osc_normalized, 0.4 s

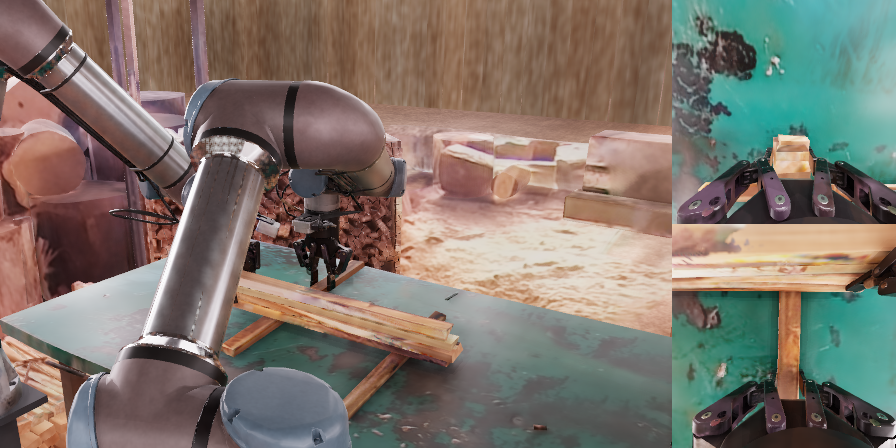R 681 125 22, 0 0 -100, -6 100 0, 37. L 506 206 40, 1 -15 -99, 100 7 0, 55. Camera -405 -634 570, 79 53 -30, 55 -83 0

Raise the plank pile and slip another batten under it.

[0.000, 0.000, 0.000, 0.000, 0.000, 0.000, 1.00, 0.000, -0.002, -0.023, -0.029, -0.010, 0.001, 0.67]
